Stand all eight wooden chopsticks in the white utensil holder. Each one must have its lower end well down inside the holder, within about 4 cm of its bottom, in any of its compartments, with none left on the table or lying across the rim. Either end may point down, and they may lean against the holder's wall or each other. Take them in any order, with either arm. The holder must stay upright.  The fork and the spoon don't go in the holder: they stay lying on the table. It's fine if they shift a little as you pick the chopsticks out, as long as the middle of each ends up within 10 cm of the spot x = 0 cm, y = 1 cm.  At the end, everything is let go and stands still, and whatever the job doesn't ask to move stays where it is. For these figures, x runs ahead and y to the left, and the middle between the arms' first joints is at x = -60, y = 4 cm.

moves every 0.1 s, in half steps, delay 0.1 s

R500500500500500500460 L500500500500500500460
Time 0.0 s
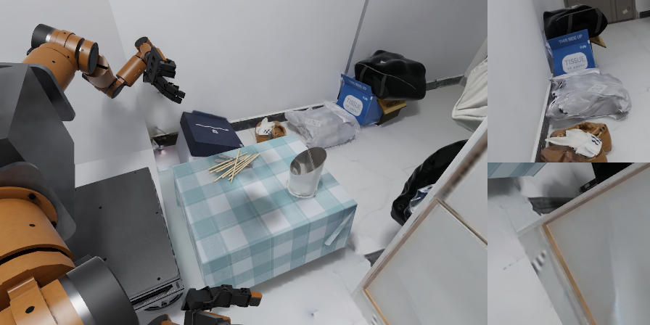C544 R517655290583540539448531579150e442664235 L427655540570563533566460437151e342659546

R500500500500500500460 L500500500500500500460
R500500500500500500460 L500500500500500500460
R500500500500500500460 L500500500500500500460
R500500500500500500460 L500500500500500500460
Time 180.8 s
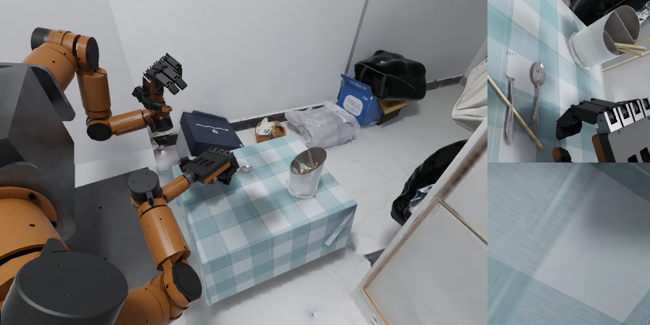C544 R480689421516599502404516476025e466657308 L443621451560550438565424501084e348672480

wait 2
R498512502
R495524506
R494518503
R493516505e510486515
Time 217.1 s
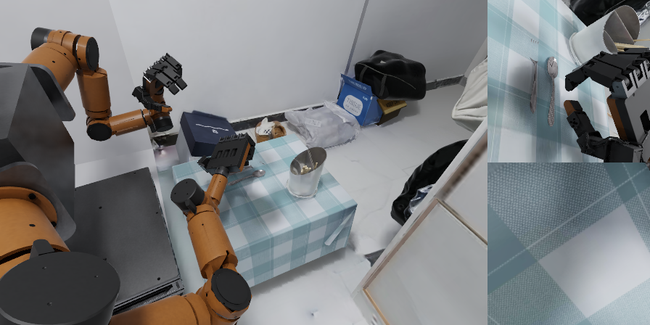C544 R497679431527594522428534440025e495645297 L443621451560550438565424501084e348672480

R496484477
R499488476
R499492476e503510474
R497494473e503510472
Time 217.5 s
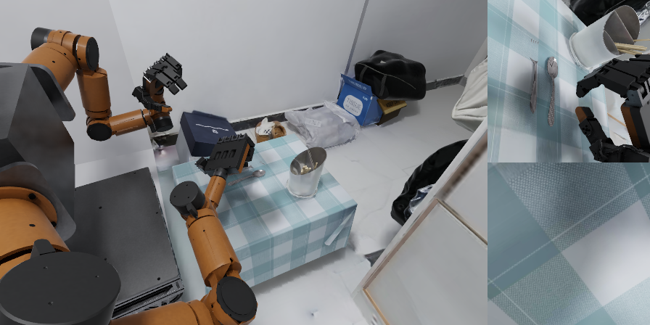C544 R496676426527594522428535440025e498644293 L443621451560550438565424501084e348672480

R497494473
R499492474
R498494482
R498496482
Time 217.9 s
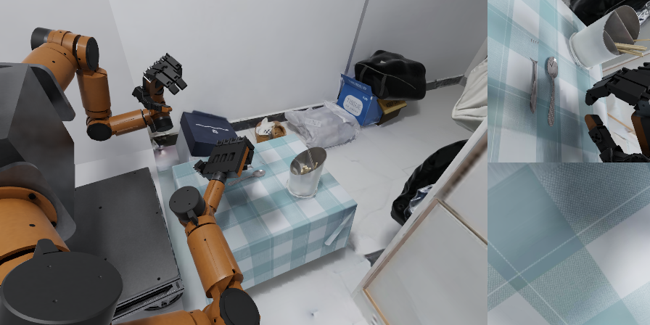C544 R495675421527594522428534440025e499645288 L443621451560550438565424501084e348672480

R499494476
R499494474
R498494478
R498494480
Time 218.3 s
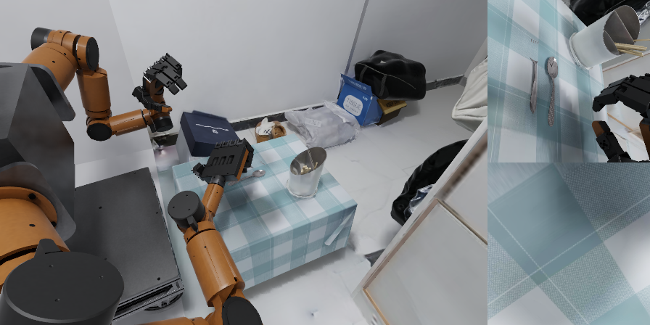C544 R495673416527594522428534440025e500645284 L443621451560550438565424501084e348672480

R498494482
R500496486
R499498488
R499498488
